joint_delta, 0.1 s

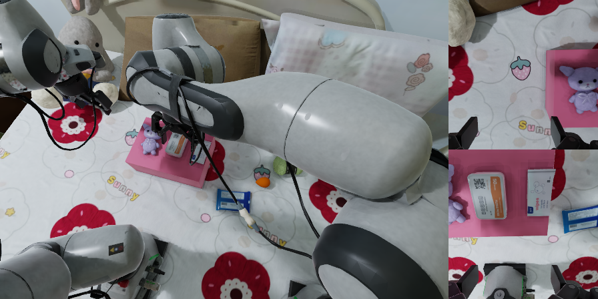R joints 31 29 25 -86 8 100 53, 332 228 259, -39 1 -92, -2 -100 0, 89. L joints 28 -16 2 -139 2 123 30, 384 527 265, -1 1 -100, -3 -100 -1, 89. Camera 104 23 867, 39 10 -92, 26 -97 0

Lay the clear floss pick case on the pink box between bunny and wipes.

R487482510475501509500501 L500500500500500500500501
